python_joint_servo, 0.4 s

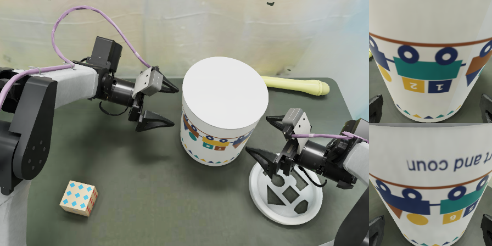R joints -36 91 43 -30 -72 -81, 302 -249 141, 60 74 -30, 78 -62 4, 90. L joints -16 127 83 -19 75 62, 390 -50 124, -15 -96 -24, -99 15 0, 90. Camera -3 -3 713, 50 -11 -86, -5 -99 10
right.servo_j([-0.620, 1.594, 0.744, -0.524, -1.258, -1.406])
right.gripper.move(0.090)
left.servo_j([-0.280, 2.216, 1.454, -0.336, 1.301, 1.087])
left.gripper.move(0.090)

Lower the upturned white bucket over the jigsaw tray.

right.servo_j([-0.619, 1.605, 0.754, -0.534, -1.238, -1.414])
right.gripper.move(0.089)
left.servo_j([-0.279, 2.214, 1.454, -0.335, 1.301, 1.087])
left.gripper.move(0.089)
